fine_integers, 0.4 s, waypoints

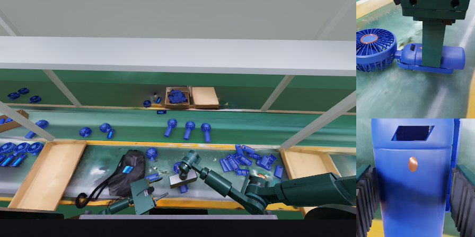R 230 -25 48, 0 0 -100, 27 -96 0, 42. L 204 88 115, 42 -87 -27, -90 -43 -1, 80. Base. Camera 60 0 893, 64 0 -77, 0 -100 0
23039,-2456,4803,31103,4218,-53,4197,20420,8785,11493,17745,-11208,13449,7993,0,0,0

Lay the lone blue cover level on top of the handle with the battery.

23953,-2735,4150,31144,4181,-103,3881,20428,8784,11490,17743,-11221,13454,8000,-2,-5,2
